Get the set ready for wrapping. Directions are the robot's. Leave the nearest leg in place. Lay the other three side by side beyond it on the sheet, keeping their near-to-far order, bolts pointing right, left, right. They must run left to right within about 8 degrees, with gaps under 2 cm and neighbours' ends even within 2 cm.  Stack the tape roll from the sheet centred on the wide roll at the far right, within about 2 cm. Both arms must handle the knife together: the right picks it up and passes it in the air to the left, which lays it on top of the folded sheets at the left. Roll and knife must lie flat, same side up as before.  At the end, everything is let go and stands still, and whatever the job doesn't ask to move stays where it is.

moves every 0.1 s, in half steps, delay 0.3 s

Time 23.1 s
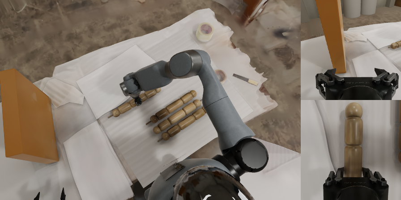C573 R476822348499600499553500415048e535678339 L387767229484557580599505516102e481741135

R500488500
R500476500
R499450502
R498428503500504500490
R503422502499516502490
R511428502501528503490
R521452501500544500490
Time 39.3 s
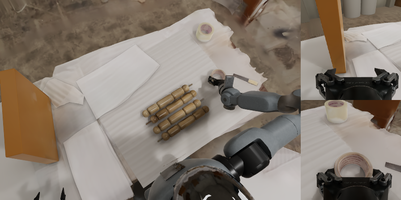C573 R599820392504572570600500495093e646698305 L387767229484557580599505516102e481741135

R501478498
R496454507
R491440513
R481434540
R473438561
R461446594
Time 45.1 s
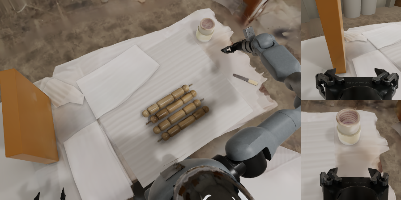C573 R611797425475587542587500550082e643694312 L387767229484557580599505516102e481741135

R599530409485460483489
R596530409486458481493
R592534412487462482491
R584536416489468484494
R569542425491478487495
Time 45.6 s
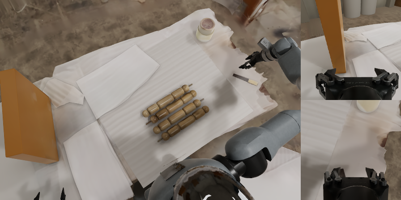C573 R634804402475595519560499580067e645688309 L387767229484557580599505516102e481741135

R553542436495486492500
R534534458496494495500
R521524471
R506514487
R504508490
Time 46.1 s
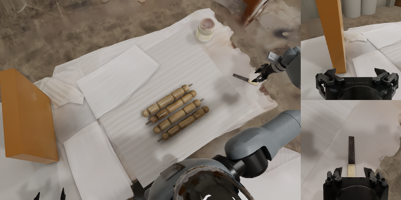C573 R650813385482598509540499591059e646686308 L387767229484557580599505516102e481741135

R499504497
hold
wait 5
R502506501
R504514505500498500500
R503526507
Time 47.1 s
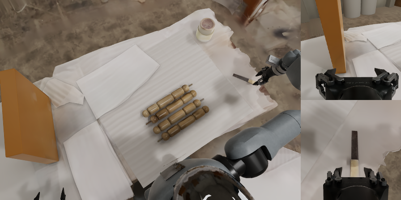C573 R652816382482598508540500592059e646687308 L387767229484557580599505516102e481741135

R500530512
R497528512502498501500
R495524511
R496514507
R496508507
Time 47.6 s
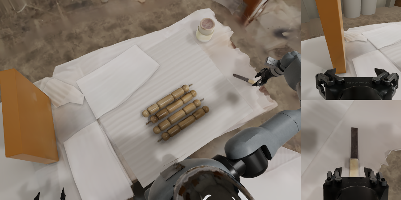C573 R653822383483598507539500592059e644692310 L387767229484557580599505516102e481741135

R498502506
R497498505
R497496505
R497496505
R497496505
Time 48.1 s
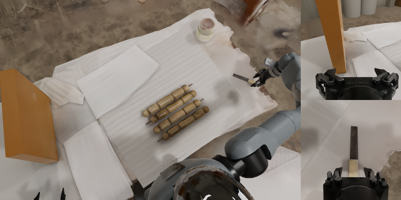C573 R652825383482598507539500592059e643696311 L387767229484557580599505516102e481741135

R497496505
hold
hold
hold
hold
R500498500500500500489
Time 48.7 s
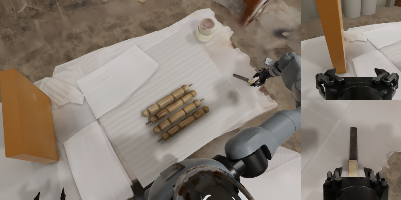C573 R652825384482598508539500592059e643696311 L387767229484557580599505516102e481741135

R500498500500500500489
R500498500500500500460
R498500499500500500460
R500500500500500500470
R500500500500500500484
R500500500500500500484
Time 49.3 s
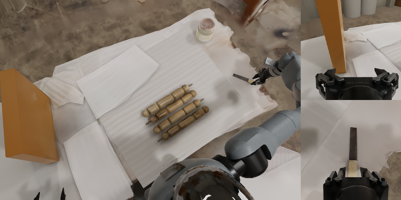C573 R652824384482598508538500592033e643696311 L387767229484557580599505516102e481741135

R500500500500500500484
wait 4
R500492500 L506500506500502500500
R498484499 L512500510497504501500
R483466494502496501490 L527502524496510500500
R465454487502494501490 L539504535494514501500e485472476
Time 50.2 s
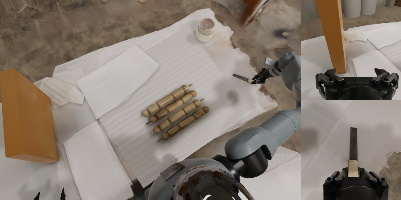C573 R652824384482598508538500592026e643695310 L387767229484557580599505516102e481741134

R437448472501488503490 L551504542492516502492e480468473
R413448461501484503490 L558506547490518501492
R396450450501480503490 L560504550492520502491
R386452448501478506490 L559504549492520502495
R382460446501478506490 L559502549492520502493e460478489
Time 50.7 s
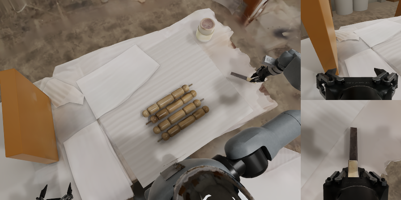C573 R641812381481598509532498595026e647681307 L397768239493562578600506504096e477736131

R380462450501478506490 L558502551491520504495e453476489
R372470451503476507490 L560504550491520504493
R368478451503474507490e493470500 L560504550492520505495
R364484446502472508490e491482506 L559502552492520505493
R370488443501472506490 L559502552493518503495
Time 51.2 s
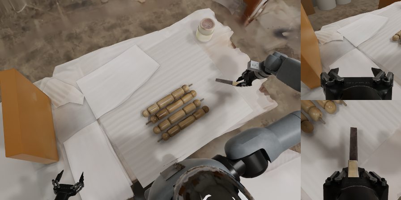C573 R616803370477597507516496599026e648667303 L410769250504567574599508488087e468733129

R370490443501472506490 L558500551493518503493e429478511
R364488446502472508490 L559502549492520505495e419472515
R363488448501472510490 L559504549491520506493
R364486449501472510490 L560502550494520506495
R364486449501474510490 L558508542491520506493e368390536
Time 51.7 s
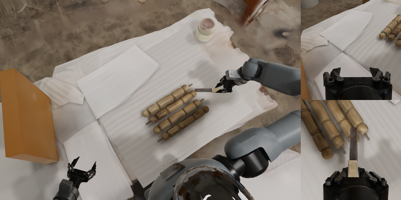C573 R584799358471596503493494600026e647666303 L424770264513573567595509471078e451728132

R363484448501474510490 L558508542492520505495e370390559
R363484448501472510490 L556508543491520506493
R361484449501472510490 L556506546493520507495
R363484450501474510490 L552506545492520509493e420448599
R361482449500474512490 L555506547493520507495e430458602
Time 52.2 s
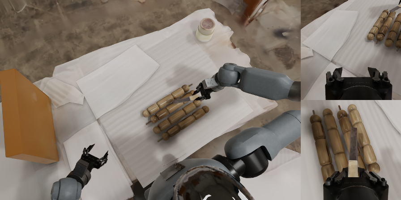C573 R551797345465594497470492595026e646683308 L439770277521577560589511455069e421706142

R364482449500472512490e432632525 L556508553491520511493e424440630
R367484448499472509490e416626527 L562510559489522514495e415406674
R364484449498476511490 L567514566486526517493e416384705
R367484453499474509490 L564518567485530524495e424368729
R383488456497476508490 L550522563483530530494e439358732
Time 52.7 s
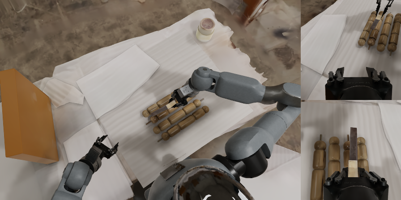C573 R519793333461591488448489584026e633712315 L452770288527578556582511444059e405697162

R396490462498480506490 L531526555483530534500e459352720
R431496475498486503490 L501524539486522534500e480366672
R455496481499490502490 L484516525491512525500e497400609
R482500495 L487506513497502508500
R493500496 L496504502
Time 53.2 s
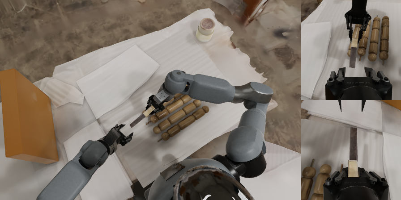C573 R490790321459588479433486573026e611730323 L470771300532583546570512430051e395687192

L499500502
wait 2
L504504505
L506510509
L515522517500500500495e506486546
L522532526502500501495e510484563
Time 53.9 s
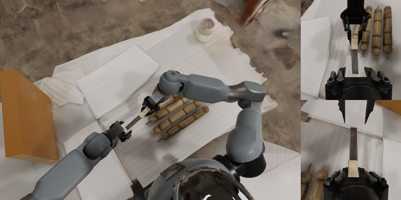C573 R486790320459588477430486570026e606732325 L468773303527586543567515428051e395676205

L519538529501500503493
L518542528
L515538521
L510532518e514486549
L506520513e515470543
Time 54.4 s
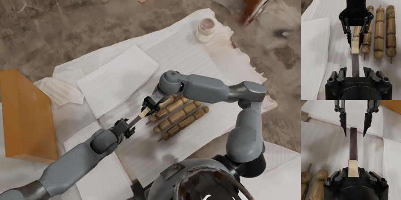C573 R486790320459588477430486570026e606732325 L473780308527586544567516428045e396675216

L497512508
L498506503500498500464
L501504503500498500464e509474520
L503502499500500500475e510472518
L496500502501502503486
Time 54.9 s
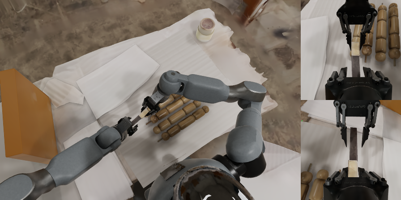C573 R486790320459588477430486570026e606732325 L475785312527586543568515428038e399674226

L497500501500500500486
L497500501500500500486
hold
R500500500499500502523
R500500500499500502523
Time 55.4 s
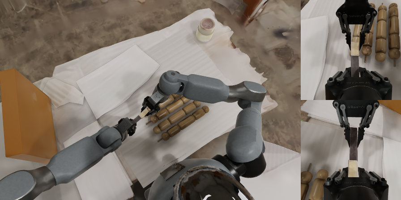C573 R486790320459588477430486570026e606732325 L475786312527586543568515428022e400671228

R502502501500502500518
R501500503500502500505
hold
hold
hold
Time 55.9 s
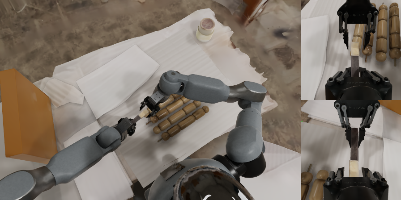C573 R486790320459588477431486571047e606732324 L475786312527586543568515428022e400671228

R503494502 L499500497
R507486504 L498498496
R519468512 L485498483
R527454517 L472498473e496472473
R544448535498504506500e554450501 L452506453499490497490e488480445
R560450543494508510500e575442491 L439512440500482496490
R582460564492514509500 L426528427501470491490
